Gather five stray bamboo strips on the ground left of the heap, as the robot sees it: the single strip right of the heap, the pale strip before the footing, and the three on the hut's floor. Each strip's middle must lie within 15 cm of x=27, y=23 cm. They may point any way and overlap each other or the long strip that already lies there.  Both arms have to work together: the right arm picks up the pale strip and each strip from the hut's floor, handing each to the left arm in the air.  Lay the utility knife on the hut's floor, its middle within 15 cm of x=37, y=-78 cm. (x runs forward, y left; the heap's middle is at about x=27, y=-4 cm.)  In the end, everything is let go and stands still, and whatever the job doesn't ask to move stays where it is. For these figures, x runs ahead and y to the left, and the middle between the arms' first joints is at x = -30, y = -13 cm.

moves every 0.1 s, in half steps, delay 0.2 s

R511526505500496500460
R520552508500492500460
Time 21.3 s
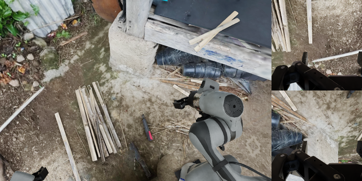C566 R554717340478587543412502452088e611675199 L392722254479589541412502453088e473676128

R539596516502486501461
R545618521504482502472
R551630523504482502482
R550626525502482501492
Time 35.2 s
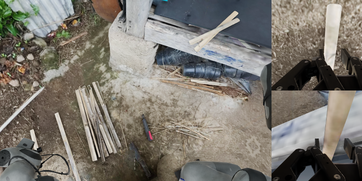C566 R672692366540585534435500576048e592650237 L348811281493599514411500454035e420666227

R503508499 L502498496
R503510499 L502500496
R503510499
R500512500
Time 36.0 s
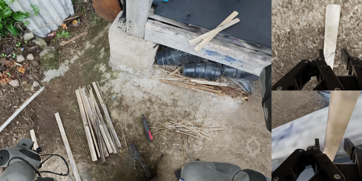C566 R672693366540585535435500576048e592650236 L348809281493599514411500454035e421665227

hold
hold
hold
R500500500500500500460 L500500500500500500526
R500500500500500500460 L500500500500500500526
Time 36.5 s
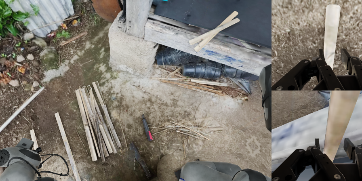C566 R672693366540585534435500576048e592650236 L348809281493599514411500454035e421665227

R500500500500500500460 L502478501500500500523
R500500500500500500465 L506454502500500500514
R500472500500500500473 L528422512500510500506
R500446500500500500473 L548408516500520500500
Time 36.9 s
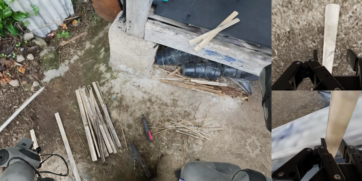C566 R672693366540585534435500576028e592650236 L348807281493599514411500454058e422664225

R469418491500488500473 L568412524500528500500
R437414485500478500490 L574422526500532500500
R396448470501462503490 L577430528500532500500
R379486463499452502490 L576430530500532500500
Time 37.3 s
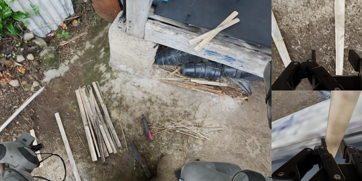C566 R668682365539584537431500573027e592651234 L359789286495599515405500470061e429655212

R370512463501446503490 L576428530500534500500
R372506464502446501490 L576428532500534500500
R370498463502446501490 L578428532498534499500
R372500464500448500490 L578428532498534499500
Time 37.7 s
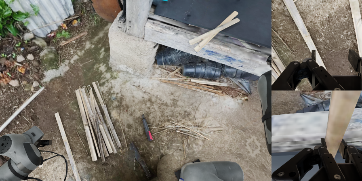C566 R643677359523585548410500545027e595657218 L374774292499599516400500494061e434651199

R371504466500448500490 L576426532500534500500
R372502464500446500490 L576428532501534498500
R372502464502446501490 L578428532501534498500
R372502464501446503490 L577428534500534500500
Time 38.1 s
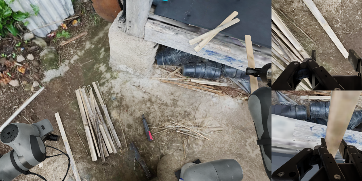C566 R616677352504585553400500507027e602666206 L390759299503599515402500519061e437649190

R373510467499448502490 L579428535500534500500
R372514469500448500490 L576428532500534500500
R372522470502448501490 L576426532500536500500
R373528471501446503490 L578426532501536498500
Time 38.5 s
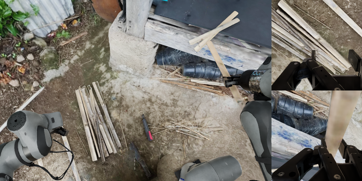C566 R589678345483585550405500468027e612673203 L406744306506599514410499543061e438648187

R377538477501446503490 L579428533499534497500
R378542480500446500490 L577428534499534497500
R380552482502448501490 L578428537498534499500
R381554485501448503490 L579428539501534498500
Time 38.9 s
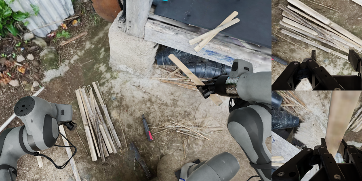C566 R563685339465585540425500433027e623675208 L422728312510599512424499565061e440648187

R384560488501448503490 L580430536501534498500
R385562489499446502490e520468578 L583432535499536497500
R385562491499446502490 L590444533498536499500
R386564492499448502490 L598454534498534499500
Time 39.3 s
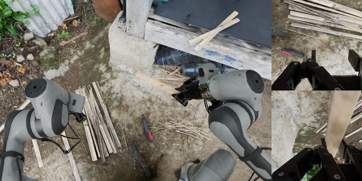C566 R538697335452585523456500410027e630672220 L438714319512599510443499582061e442649193

R385562489501448503490 L605478529499534497500
R386562487499446502490 L609488524499536497500
R410548493499458502490 L609504519501536498500
R433532500499470502490 L612512516501534498500
